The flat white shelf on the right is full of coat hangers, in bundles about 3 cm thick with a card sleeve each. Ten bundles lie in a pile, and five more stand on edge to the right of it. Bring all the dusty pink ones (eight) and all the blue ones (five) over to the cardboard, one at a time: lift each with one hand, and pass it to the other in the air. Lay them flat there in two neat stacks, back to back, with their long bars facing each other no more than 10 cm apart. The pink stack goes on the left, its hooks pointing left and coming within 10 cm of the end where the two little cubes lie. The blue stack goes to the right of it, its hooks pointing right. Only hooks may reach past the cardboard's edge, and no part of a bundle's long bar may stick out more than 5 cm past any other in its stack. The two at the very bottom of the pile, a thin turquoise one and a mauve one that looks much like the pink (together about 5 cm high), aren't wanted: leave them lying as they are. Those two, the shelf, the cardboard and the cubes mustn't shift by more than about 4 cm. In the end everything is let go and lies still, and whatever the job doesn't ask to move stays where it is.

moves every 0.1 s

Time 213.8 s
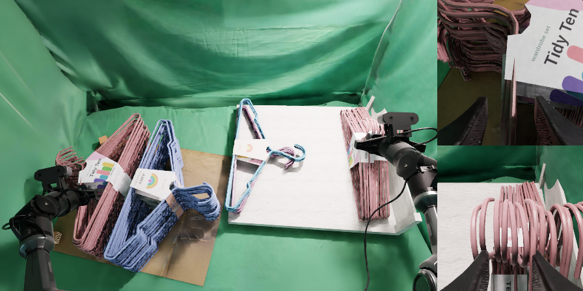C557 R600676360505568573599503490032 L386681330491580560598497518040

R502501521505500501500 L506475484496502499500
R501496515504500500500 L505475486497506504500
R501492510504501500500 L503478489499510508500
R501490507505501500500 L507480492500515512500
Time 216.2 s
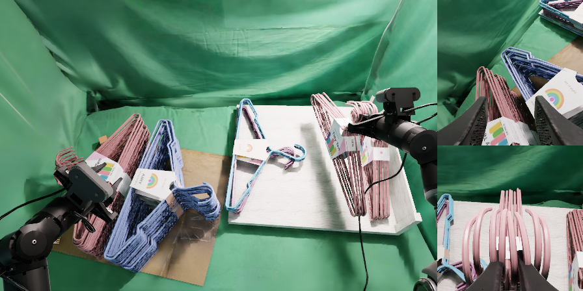C557 R581651358480563575598518511009 L429636319527552581562555444040

R469462479507491506492 L517497491501511506500
R467463477507490507492 L519497491501512506500
R463462473507488508492 L522495489502514507500
R469466477507491506492 L517498491501511506500
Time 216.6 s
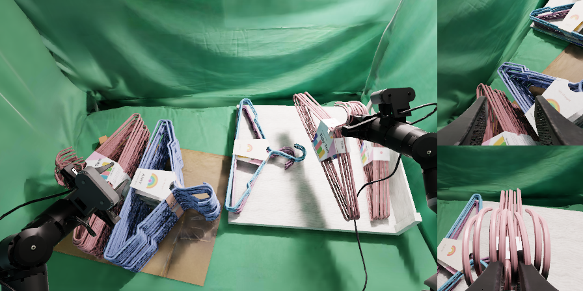C557 R571645354468560574595524522009 L434633316533549580553561441040

R469468476506490507492 L516497491501511506500
R467469474506490507492 L517497491502512506500
R463467471506488508492 L520495489502514507500
R469470475506490507492 L516498491501511506500
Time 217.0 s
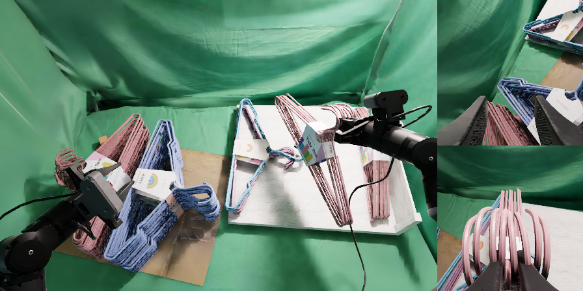C557 R562641348458557571591528532009 L439629314540547579543567439040

R469469474506490508492 L516498491501511506500
R468469471506489509492 L517498490502512507500
R464467468506488510492 L519497489503514508500
R470471473505490508492 L514500491501511506500
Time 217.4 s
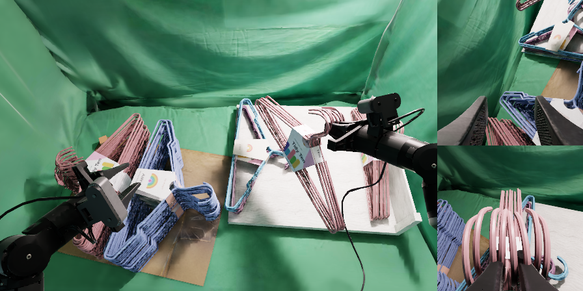C557 R553636342447552567585533542009 L444626312546545577532572438040

R470470472505490509492 L515499491501511506500
R468469470506489509492 L516499490502512506500
R465466466506487510492 L519498489503514507500
R471469470505489509492 L514501492501511506500
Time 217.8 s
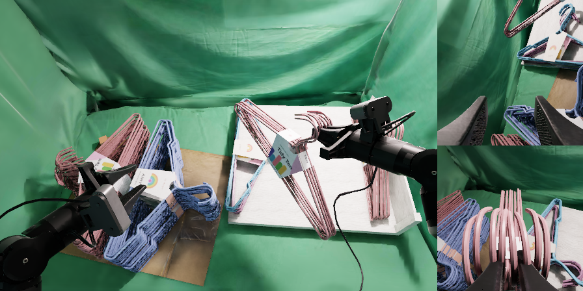C557 R543632336437547562578536552009 L449623309553542573522577440040

R471470469505489510492 L515501491501511507500
R469469467505488510492 L516500490502512507500
R465466463506486511492 L517499489503514508500
R472470469505489510492 L511503493502510507500
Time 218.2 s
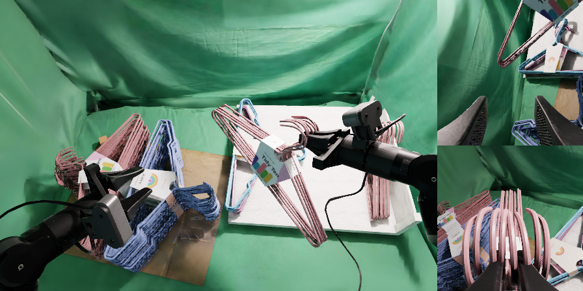C557 R534627330427542555569539561009 L454619305559540570511582443040

R472470467504488511492 L513502491502511507500
R471470465504487511492 L515502491502512507500
R468469461504485512492 L518500490503514508500
R475472467504488510492 L513504494501511507500
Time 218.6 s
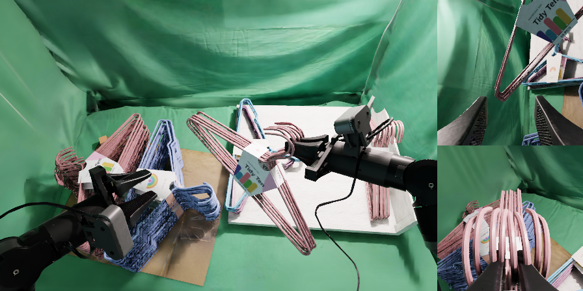C557 R525623323419535546558542570009 L458616302565538565501586448040

R476472465503488511492 L514505494501511507500
R475471463503487511492 L515504493501512507500
R473470461503486512492 L517503492502514507500
R478472466503488511492 L512505494501511507500
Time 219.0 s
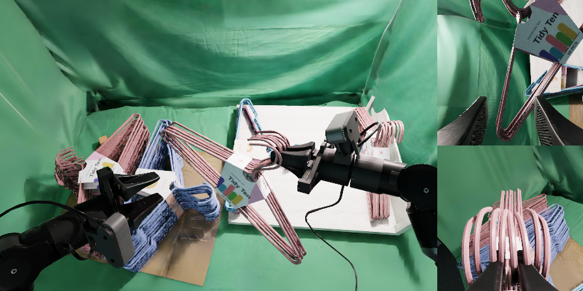C557 R517619316412529536546544577009 L462614299571538559492588454040

R482473469503489510492 L511506495501509506500
R486475471503491509492 L510506496500508506500
R487476473502491509492 L509507497500508506500
R489476474502492509492 L507508499500507506500
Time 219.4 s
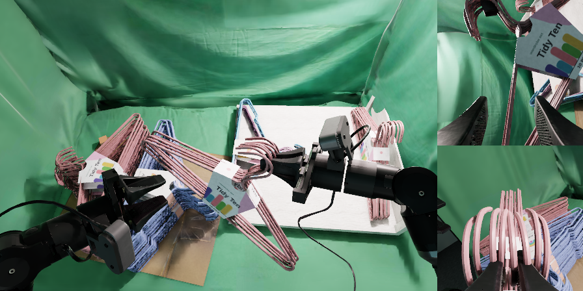C557 R512617311408525529538545581009 L465612297574537555486590458040

R491477476502493509492 L506509499499506506500
R493478478502494508492 L506509499499505505500
R494478479501494508492 L506508499498505505500
R495478480501495508492 L505509500499505505500
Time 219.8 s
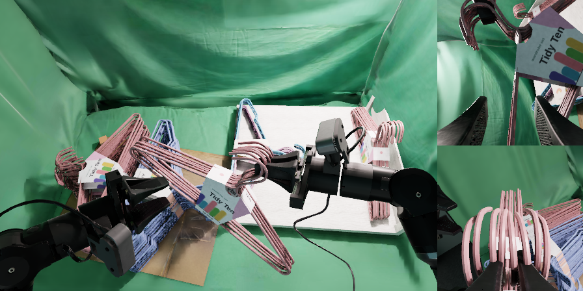C557 R509616308406523525533545583009 L466611296576537553483590461040

R495478480501495508492 L505509501499504505500
R495478480501495507492 L505510501499504505500
R497479483502496507492 L504510501498503504500
R499480485502497507492 L502510503498502504500
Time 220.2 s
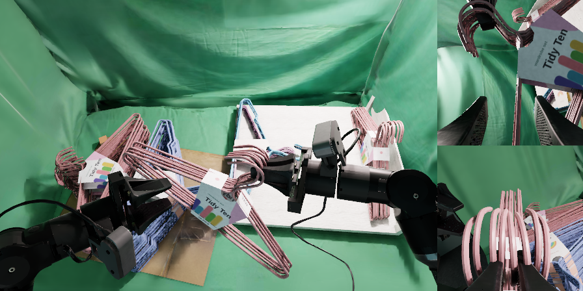C557 R507615307405522522530546584009 L467611295577537551481591462040

R501480487501498507492 L501510504497501504500
R501480488501498507492 L501510504497501504500
R501481488501498506492 L501510504497501504500
R502481488501498506492 L500510503498501504500
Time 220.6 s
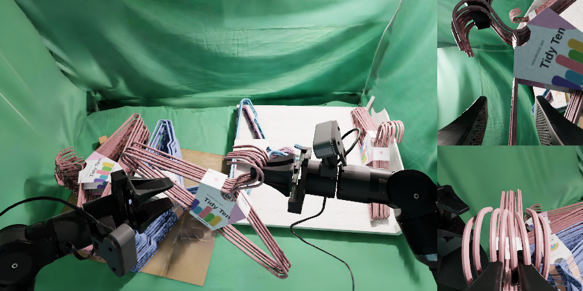C557 R507614306404520522529546584009 L468612296577539550479590461040

R502483489501498505492 L500507501499501503500
R501487491501499504492 L499504500
R500493495 L499503501
R500499499 L500502501
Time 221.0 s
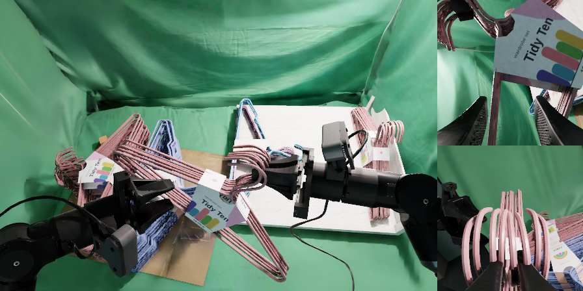C557 R507610303403516520525546585009 L468613296577541549477589461040

R500502502
R500502502
R500502502
R500502501 L503501513501499500500
L507502526502500501500
R500502501 L515503531504500501500
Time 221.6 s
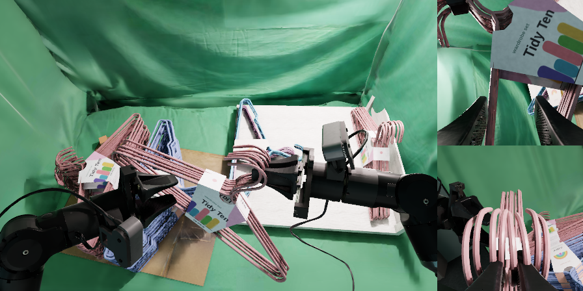C557 R507610303403516520525546585009 L469615300576543548475589461040

L520502529506500500500
L519499519505499499500
L516500513504499499500
L509499506
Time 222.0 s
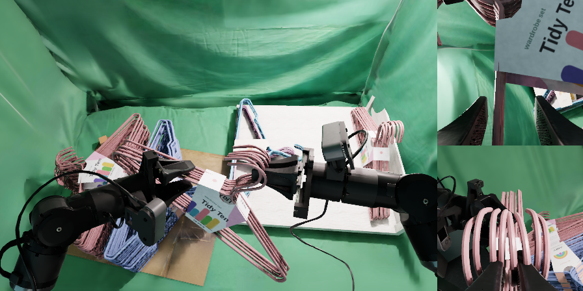C557 R507610303403516520525546585009 L476617307576542549474589464040

L505498503
L503498501
L502498500
L502498500
